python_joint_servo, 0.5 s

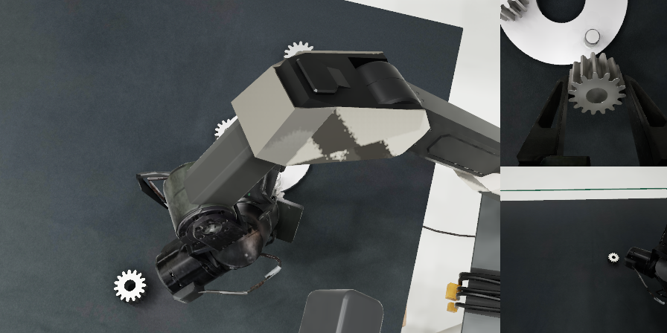R joints 38 113 -95 75 -40 142, 304 97 57, -5 -54 -84, -100 8 1, 41. Camera 258 347 808, 10 -36 -93, -96 -27 0
arm.servo_j([0.662, 1.980, -1.653, 1.305, -0.701, 2.474])
arm.gripper.move(0.041)

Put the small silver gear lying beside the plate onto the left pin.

arm.servo_j([0.659, 1.965, -1.648, 1.309, -0.706, 2.474])
arm.gripper.move(0.000)
